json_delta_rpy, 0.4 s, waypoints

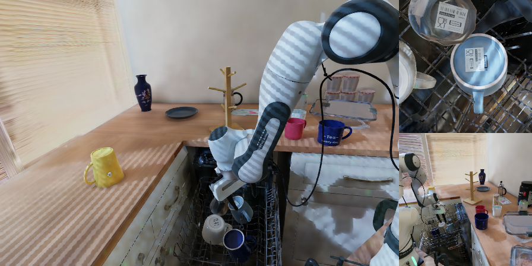R 451 123 -134, -3 -33 -94, -11 -94 34, 78. Camera -60 605 478, 79 -46 -40, -53 -85 -7

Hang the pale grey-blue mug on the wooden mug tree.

{"arm": {"position": {"x": 9.7, "y": 12.0, "z": -36.3}, "rotation": {"roll": -6.8, "pitch": -5.2, "yaw": 2.1}}}
